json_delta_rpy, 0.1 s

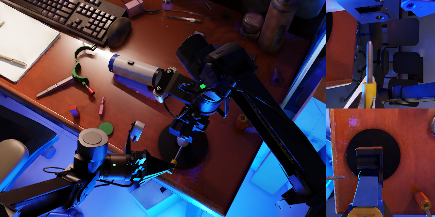R 363 -45 181, 11 18 -98, 89 -46 2, 24. L 271 12 107, 10 -97 -24, -9 -25 96, 12. Camera 2 -4 879, 48 4 -88, 2 -100 -3

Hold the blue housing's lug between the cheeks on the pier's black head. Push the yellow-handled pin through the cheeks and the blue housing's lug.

{"right": {"grip": 0.00}, "left": {"position": {"x": 2.1, "y": -1.3, "z": -0.7}, "rotation": {"roll": -0.1, "pitch": -0.1, "yaw": 0.1}, "grip": 0.00}}
